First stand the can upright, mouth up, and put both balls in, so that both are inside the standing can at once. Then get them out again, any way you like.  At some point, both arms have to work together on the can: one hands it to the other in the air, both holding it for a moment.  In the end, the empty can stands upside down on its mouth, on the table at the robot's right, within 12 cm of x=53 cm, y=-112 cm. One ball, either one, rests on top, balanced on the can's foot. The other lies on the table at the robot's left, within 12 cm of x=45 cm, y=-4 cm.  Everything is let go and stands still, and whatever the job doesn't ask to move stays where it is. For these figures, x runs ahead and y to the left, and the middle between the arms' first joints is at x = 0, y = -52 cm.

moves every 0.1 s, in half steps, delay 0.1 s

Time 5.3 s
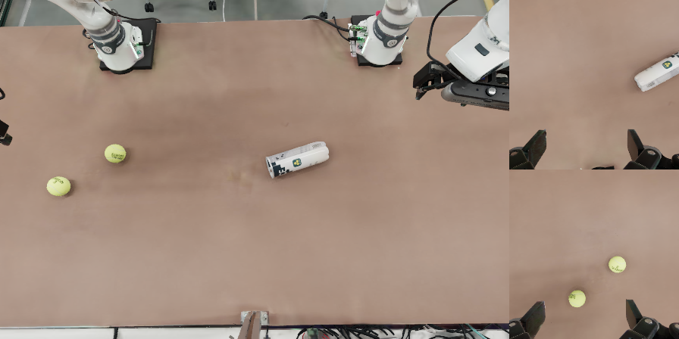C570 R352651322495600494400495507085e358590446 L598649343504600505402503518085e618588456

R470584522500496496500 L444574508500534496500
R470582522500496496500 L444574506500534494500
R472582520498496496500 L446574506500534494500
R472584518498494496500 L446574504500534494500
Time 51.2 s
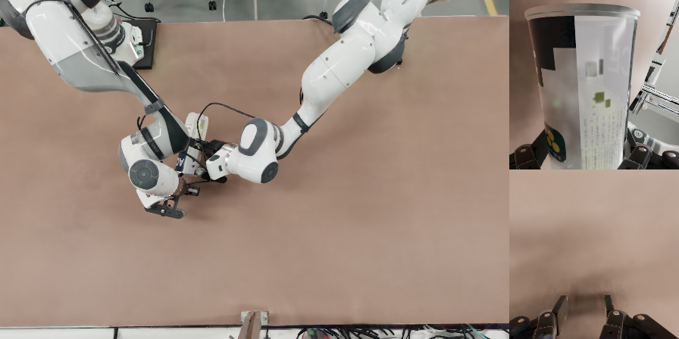C570 R435757323503598517402499520042e382627400 L438740364424544549444418487075e572663404

L504522500502504490490
R500498504 L506518502502504490490
R500498504 L506518502500504490490
R500498504 L506518500500502492490
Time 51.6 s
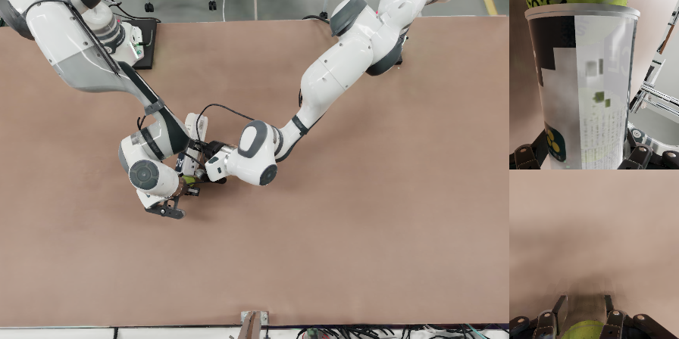C570 R435757323503598517402499520042e382627400 L438740364425543550443419485075e571665404

R500498504 L504516502
R500498504 L504510506
R500498504 L506504516
R500498504 L508500526
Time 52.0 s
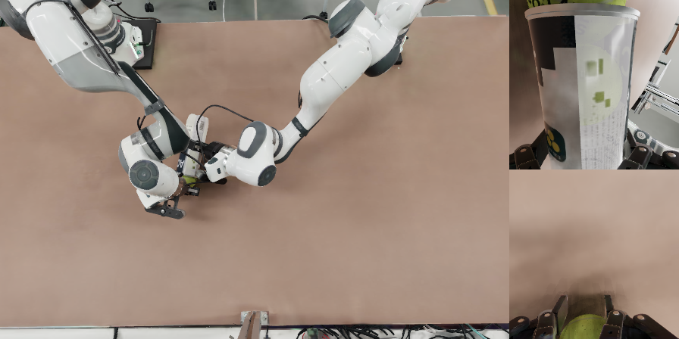C570 R435757323503598517402499520042e382627400 L439742364427545551441421485075e571667404

L514500552
L518498572
L520492568
L528484570
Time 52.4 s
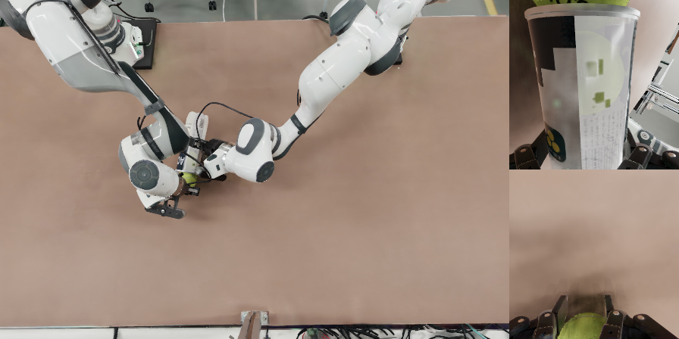C570 R435757324502598518402499520042e382627400 L438744369427546551440421486075e571664404

L536484566
L538484562
L536486554
L534486548
